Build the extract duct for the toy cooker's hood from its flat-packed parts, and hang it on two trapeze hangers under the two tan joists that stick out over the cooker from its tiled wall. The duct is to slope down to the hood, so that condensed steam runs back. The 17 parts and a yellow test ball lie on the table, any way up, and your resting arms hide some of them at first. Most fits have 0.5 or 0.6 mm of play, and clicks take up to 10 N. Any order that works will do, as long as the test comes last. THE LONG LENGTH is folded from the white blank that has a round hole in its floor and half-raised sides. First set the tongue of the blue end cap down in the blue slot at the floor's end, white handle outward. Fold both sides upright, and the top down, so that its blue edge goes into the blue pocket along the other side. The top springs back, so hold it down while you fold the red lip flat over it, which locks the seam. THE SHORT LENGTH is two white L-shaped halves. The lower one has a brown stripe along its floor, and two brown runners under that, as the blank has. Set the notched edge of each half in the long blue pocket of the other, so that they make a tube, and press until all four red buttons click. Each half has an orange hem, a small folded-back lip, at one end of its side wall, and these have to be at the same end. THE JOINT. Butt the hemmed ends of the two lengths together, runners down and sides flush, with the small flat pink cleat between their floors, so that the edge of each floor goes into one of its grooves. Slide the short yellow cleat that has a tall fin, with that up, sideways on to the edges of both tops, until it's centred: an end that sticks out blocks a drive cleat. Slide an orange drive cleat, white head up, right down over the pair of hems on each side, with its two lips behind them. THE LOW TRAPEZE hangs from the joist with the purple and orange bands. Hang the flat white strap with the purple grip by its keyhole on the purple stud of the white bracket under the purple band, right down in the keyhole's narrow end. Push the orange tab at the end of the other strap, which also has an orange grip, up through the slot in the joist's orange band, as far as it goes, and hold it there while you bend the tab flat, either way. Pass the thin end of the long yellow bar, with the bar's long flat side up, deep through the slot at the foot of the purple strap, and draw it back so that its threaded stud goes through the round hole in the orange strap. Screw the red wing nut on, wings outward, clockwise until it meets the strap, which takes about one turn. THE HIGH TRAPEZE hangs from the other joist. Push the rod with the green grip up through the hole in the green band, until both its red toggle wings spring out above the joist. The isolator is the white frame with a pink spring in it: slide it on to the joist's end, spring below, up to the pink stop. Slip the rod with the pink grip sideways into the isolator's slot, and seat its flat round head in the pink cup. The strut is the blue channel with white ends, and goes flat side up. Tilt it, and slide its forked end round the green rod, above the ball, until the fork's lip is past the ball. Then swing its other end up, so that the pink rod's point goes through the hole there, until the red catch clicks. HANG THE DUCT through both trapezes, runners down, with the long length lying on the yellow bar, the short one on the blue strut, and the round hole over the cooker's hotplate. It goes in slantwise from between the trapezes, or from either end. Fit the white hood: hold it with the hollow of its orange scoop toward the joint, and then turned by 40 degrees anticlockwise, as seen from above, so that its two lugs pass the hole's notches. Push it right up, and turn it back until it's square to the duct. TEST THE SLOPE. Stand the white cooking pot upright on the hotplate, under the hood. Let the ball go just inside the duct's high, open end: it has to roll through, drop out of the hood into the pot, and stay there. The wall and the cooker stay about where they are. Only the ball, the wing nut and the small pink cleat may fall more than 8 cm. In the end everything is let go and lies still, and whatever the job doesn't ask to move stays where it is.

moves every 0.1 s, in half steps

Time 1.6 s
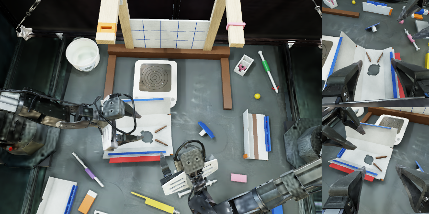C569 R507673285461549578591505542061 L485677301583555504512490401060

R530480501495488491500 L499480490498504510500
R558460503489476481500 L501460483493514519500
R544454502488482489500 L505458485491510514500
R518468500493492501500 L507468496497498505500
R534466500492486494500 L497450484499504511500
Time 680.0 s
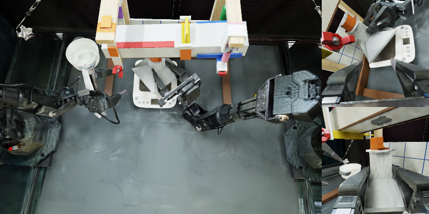C569 R497670352440468574578496562042 L470676339582531549516568429059

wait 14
R503492500502502499490
R503486497
R506478500500504497490
R508472501
R507464499502504499490
R506464498
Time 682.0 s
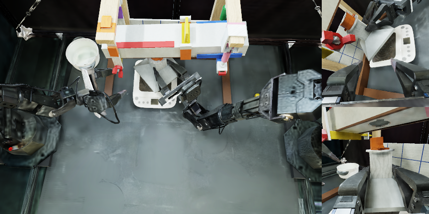C569 R498669352441470575580494560042 L470676339582531549517568429059

R503464497
R502462496
R502472496
R502480496
R502484496
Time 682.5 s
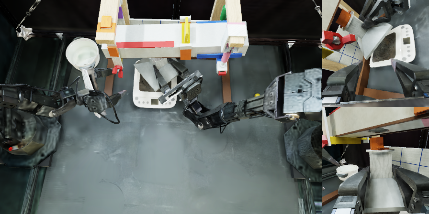C569 R498666352441470575580493560042 L470676339582531549517568429059

R500482494
R500484497
R500484494
R500486494
R500494497
R499496498
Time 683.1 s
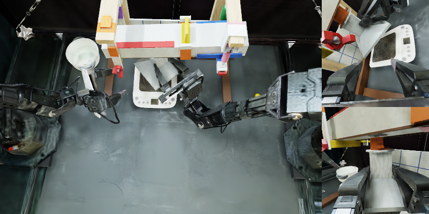C569 R499664352442470575580494559042 L470676339582531549517568429059

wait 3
R497500497
R496496495
R495498494
R497496497
R499496498
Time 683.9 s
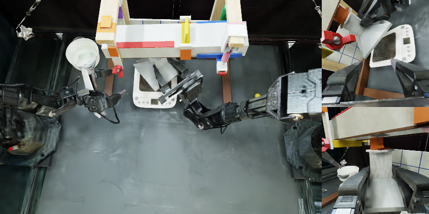C569 R498664351441470575580493560042 L470676339582531549517568429059

R500494500
R499494498
R498496501
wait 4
R500496503
R500492503
R500490503
R498490501
R498492501
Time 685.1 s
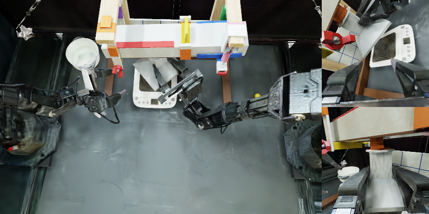C569 R498663351441470575580493560042 L470676339582531549517568429059

R500490503
R500488500
R500486500
R500486500
R500486500
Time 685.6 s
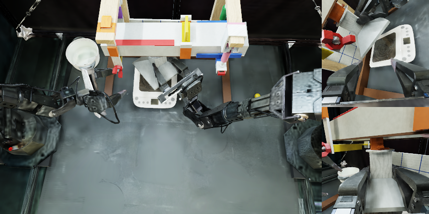C569 R498661351441470575580493560042 L470676339582531549517568429059

R500488500
R500492500
R500494500
R501494502
R500494500
R500494500
R500496500
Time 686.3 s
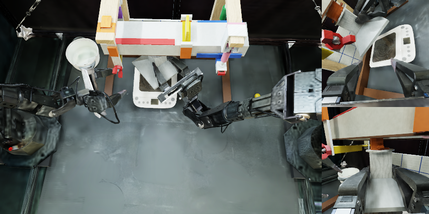C569 R498660351441470575580493560042 L470676339582531549517568429059

hold
R500496500
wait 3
R500504500
R500508500
R500512500
R501518502
R501524502
R500526500
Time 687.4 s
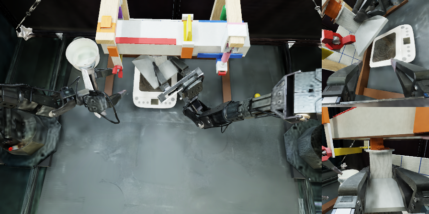C569 R498660351442468575580494560042 L470676339582531549517568429059

R501534502
R500536500
R500532500
R498526501
R500524503
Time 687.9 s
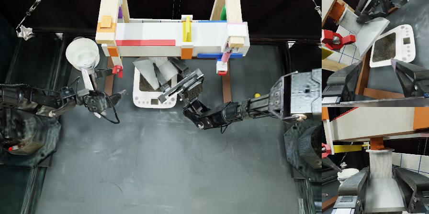C569 R498661351442468575580494559042 L470676339582531549517568429059

R498524501
R498524501
R498522501
R500518503
R498510501
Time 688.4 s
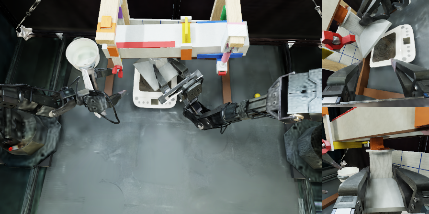C569 R498663351442469575580493560042 L470676339582531549517568429059

R500508500
hold
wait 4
L498500510514498501500
L496496522527496503500
L494498527535496507500
